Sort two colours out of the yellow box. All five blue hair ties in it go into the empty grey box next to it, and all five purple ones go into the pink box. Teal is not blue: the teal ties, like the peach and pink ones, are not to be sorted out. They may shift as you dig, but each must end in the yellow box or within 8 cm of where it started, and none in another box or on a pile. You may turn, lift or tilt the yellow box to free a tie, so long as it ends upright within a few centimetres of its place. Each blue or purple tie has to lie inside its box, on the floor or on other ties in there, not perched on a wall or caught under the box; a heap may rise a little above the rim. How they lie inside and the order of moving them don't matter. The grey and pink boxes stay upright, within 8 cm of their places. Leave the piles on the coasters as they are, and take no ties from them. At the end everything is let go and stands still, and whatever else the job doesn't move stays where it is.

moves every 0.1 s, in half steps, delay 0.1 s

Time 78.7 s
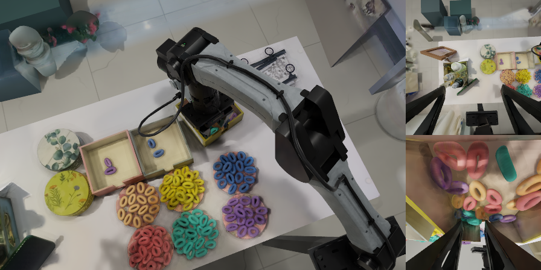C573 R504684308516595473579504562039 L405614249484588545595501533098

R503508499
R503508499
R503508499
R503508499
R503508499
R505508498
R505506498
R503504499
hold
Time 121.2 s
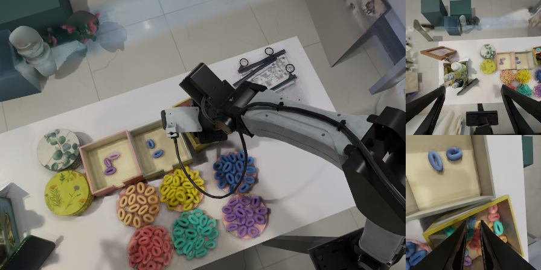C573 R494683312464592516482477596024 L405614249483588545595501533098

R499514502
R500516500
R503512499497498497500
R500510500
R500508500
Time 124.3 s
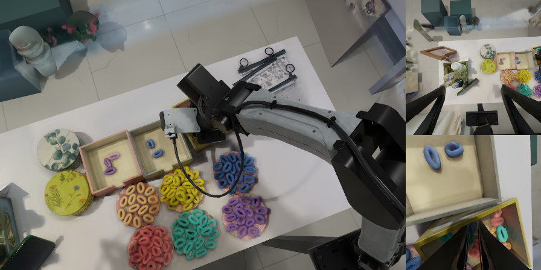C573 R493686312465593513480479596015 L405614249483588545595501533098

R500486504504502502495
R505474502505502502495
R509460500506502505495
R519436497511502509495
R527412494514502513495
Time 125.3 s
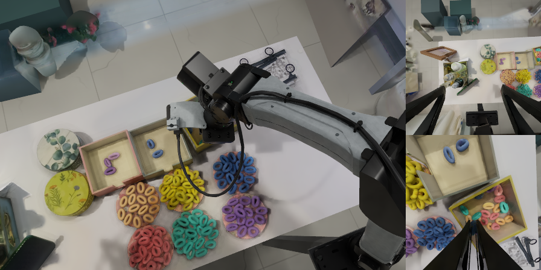C573 R501673307485599502501498600011 L405614249483588545595501533098

R520448529483588468500
R508456530498564484500
R497464531510542498500
R497466525512524503500
R498468519511514505500
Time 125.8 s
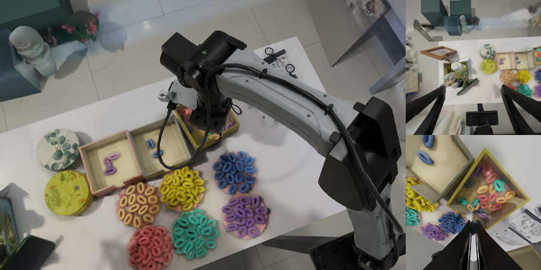C573 R504670308502600495534504594011 L405614249483588545595501533098

R499472517509510504500
R500472515509508504500
R498474514508506506500
R500478509506504505500
R499480506505502504500
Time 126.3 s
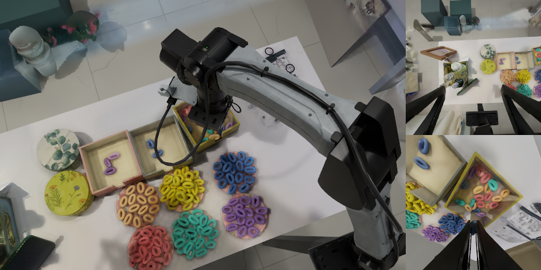C573 R504669310502600497538502592011 L405614249483588545595501533098

R499480502
R497480503505498504500
R497482501
R497488501
R498494499
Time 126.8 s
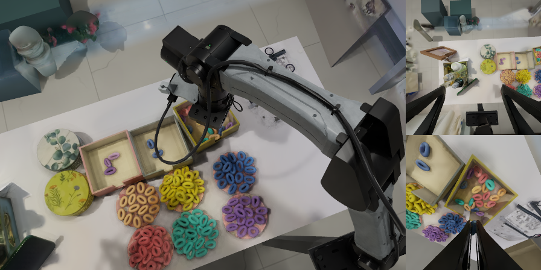C573 R504666310500600499539501592011 L405614249483588545595501533098

hold
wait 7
R500504500
R480502491500488500500
R458502481500478500500
R425504466500462500500
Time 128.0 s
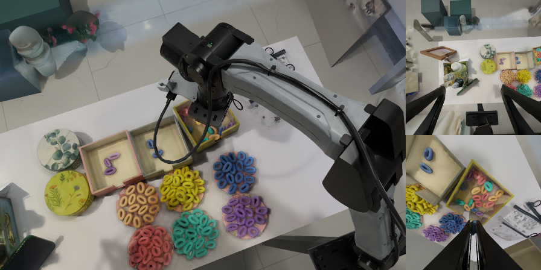C573 R501663311497600501536500593011 L405614249483588545595501533098

R400518449499448497500
R388536441498438495500
R386542442500436496500
R415568460500452496500
R446594474498472495500
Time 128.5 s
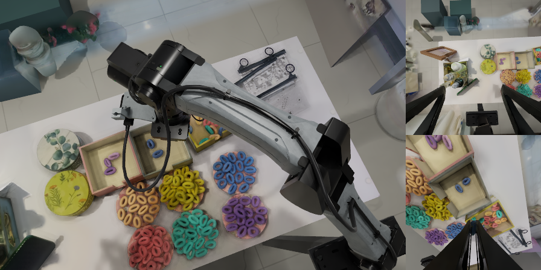C573 R480664301495600502501498600011 L405614249483588545595501533098

R477604488497486492500
R500610491494494489500
R510604487493496486500
R512590483492498488500
R511568485494498489519
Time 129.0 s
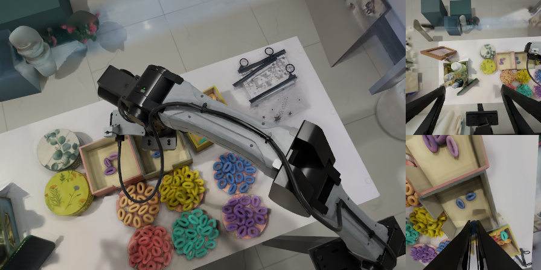C573 R476676301493600503496497600011 L405614249483588545595501533098

R511552485493498490519
R508542486495498491510
R508542486495498491500
R508540488495498491500
R508540486495498491500
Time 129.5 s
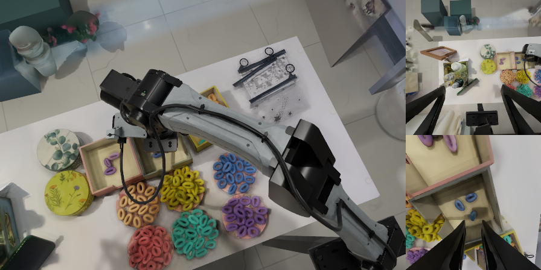C573 R476678301494600503496497600029 L405614249483588545595501533098

R506534487494498493500
R504528491496498494500
R501516494
R499506497
hold
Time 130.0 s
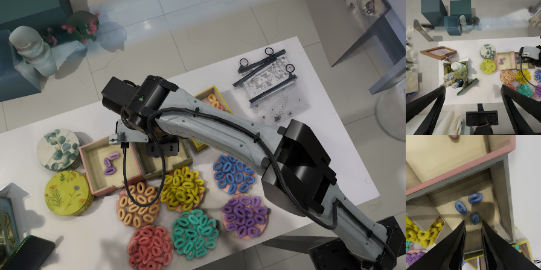C573 R477683300498600501495499600029 L405614249483588545595501533098

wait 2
R500476500
R500454500
R506416505500498504500
R507390514504496511500
R530408527499474532500
R546426538495452555500
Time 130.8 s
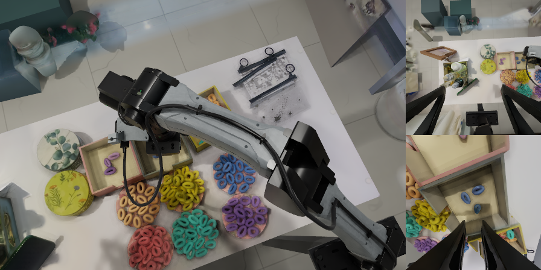C573 R479675299497600500490500600029 L405614249483588545595501533098

R573442542492436567500
R578454537494426572500
R551484514493436554500
R525508498493450536500
R498498486495466526500
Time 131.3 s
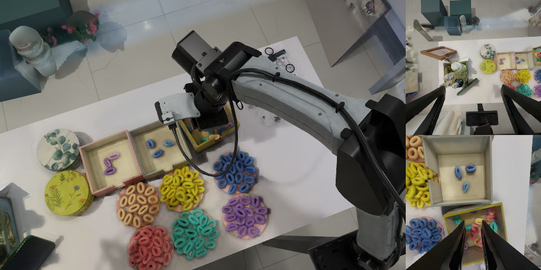C573 R494676310466594489460496592029 L405614249483588545595501533098

R491484487496480518500
R494478493496490514500
R495478498498496510500
R496478498498498510500
R497480501499500508500
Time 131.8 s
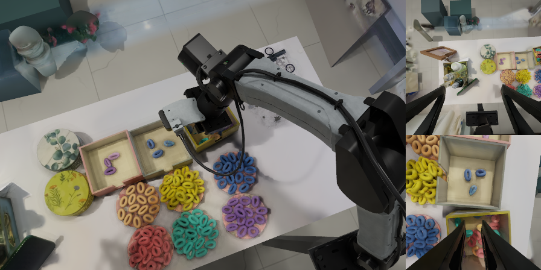C573 R492676308463591485452495588029 L405614249483588545595501533098

R500488504499500508500
R503496508499500506500
R499518508498498504500
R495538506496498498500
R494548504495500496500
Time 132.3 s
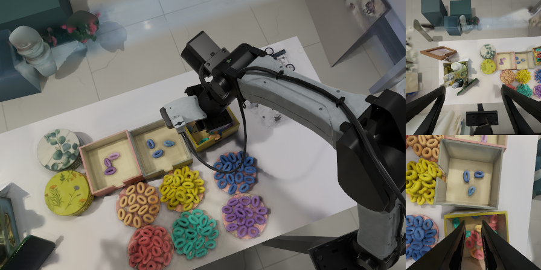C573 R492677309459590484452493587029 L405614249483588545595501533098

R497556503492500494500
R497536503495500496500
R497520503
R496510505
R496508505
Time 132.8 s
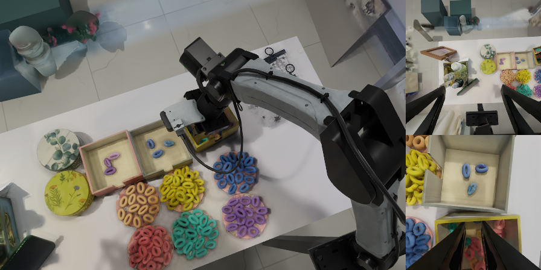C573 R492683309461590481451497587029 L405614249483588545595501533098

R496508505
R496506505
R496504505
R496498505
R496494505
R497494503
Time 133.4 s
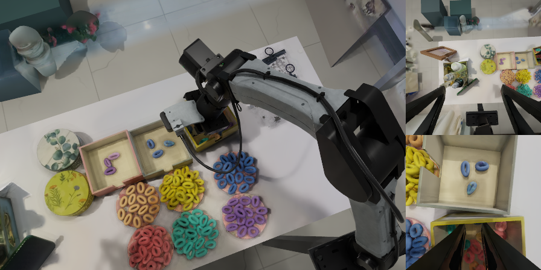C573 R492684309462590481451498587029 L405614249483588545595501533098

R499496502
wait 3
R501506503
R500510504
R500514504499498497500
R500516504
R501514503
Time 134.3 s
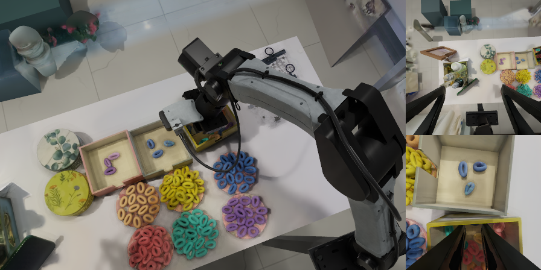C573 R491685310462590481451498587029 L405614249483588545595501533098

R502512501
R502510501
R502510501
R502508501
R502508501
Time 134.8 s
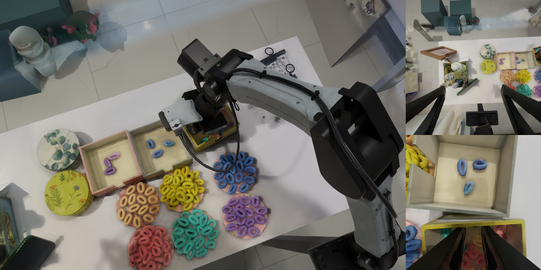C573 R491686310462590481451498587029 L405614249483588545595501533098

R502508501
R502508501
R502506501
R502502501
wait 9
R502504501498500499500
R503506499
R502506501
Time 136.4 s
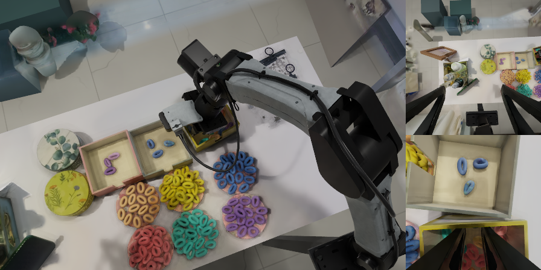C573 R491687310462590480450498587029 L405614249483588545595501533098

R503506499
R502506501499500497495
R503506499499500497495
R503506499499500497494
R503508499499500497494
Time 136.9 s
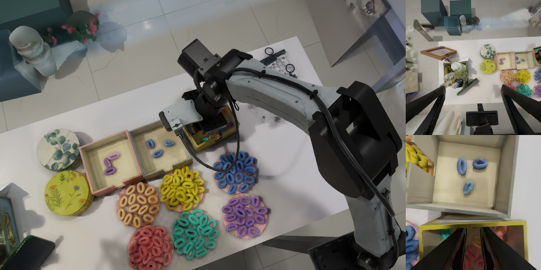C573 R491687310462590480450498587023 L405614249483588545595501533098

R502496501501500498494
R501486503502500501494
R505474504505502502495
R510460507506502505507
R519438506510504507500
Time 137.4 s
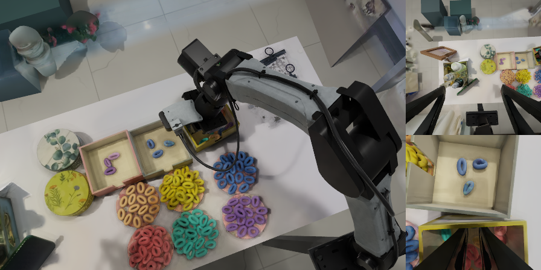C573 R491687310462590480450498587021 L405614249483588545595501533098

R525416507513506510500
R529404504508524497500
R530404502501540483500
R533420504497562468500
R528426517499574462500
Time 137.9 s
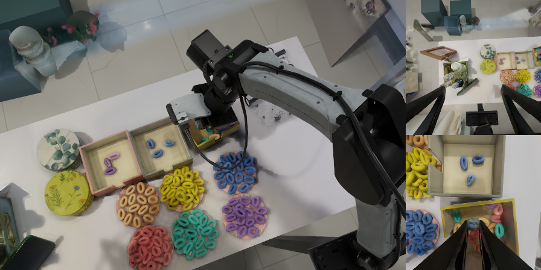C573 R499678311469594484464504593021 L405614249483588545595501533098

R526430516505584459500
R524438515508588458500
R527452512511588457500
R529464513513588457500
R519478511512564473500
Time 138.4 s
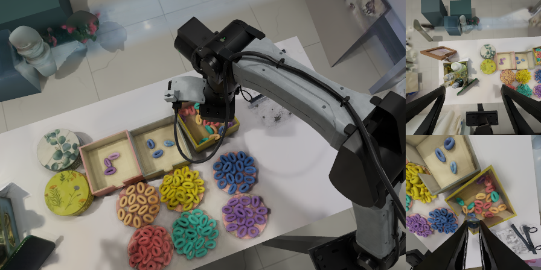C573 R505668312495600494514507599021 L405614249483588545595501533098

R507486510513540486500
R502484505509522495500
R498484499505512498500
R495486496504506500500
R496486494
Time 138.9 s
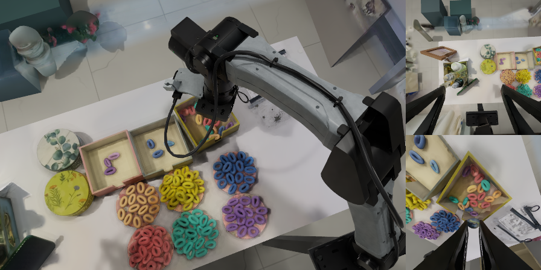C573 R506668314500600498530502595021 L405614249483588545595501533098

R495486496
R497486497
R498486499
R498488499
R498488499
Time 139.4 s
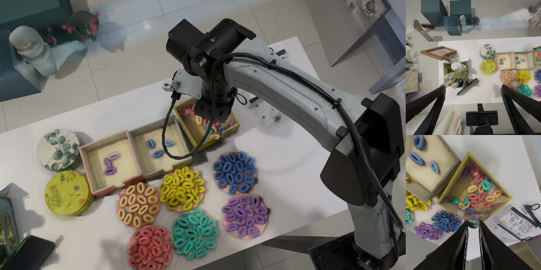C573 R506668313501600498531501595021 L405614249483588545595501533098

R498490499
R500490500
R500490500
R500490500
R500492500
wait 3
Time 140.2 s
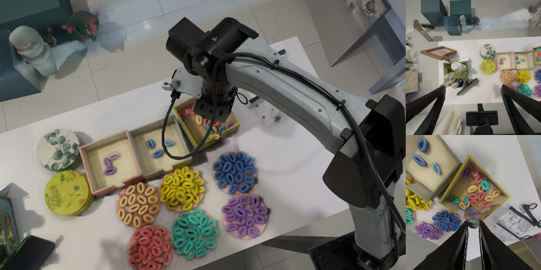C573 R505666313500600499531501595021 L405614249483588545595501533098

hold
R478500486500490500500
R453500472501482503500
R413498454504466506500
R388504441504454506500
R375518433505448504500
R372536429502444501500
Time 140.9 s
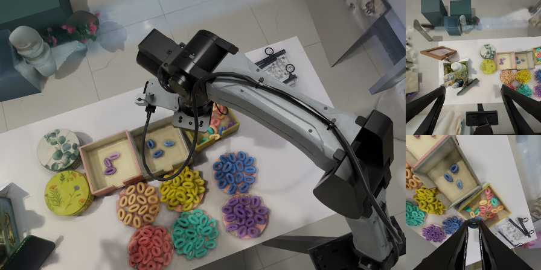C573 R488660304491599505510496599021 L405614249483588545595501533098

R393564441501454498500
R410586455502464496500
R450606480499478493500
R472614498498488495500
R496606505497496492500
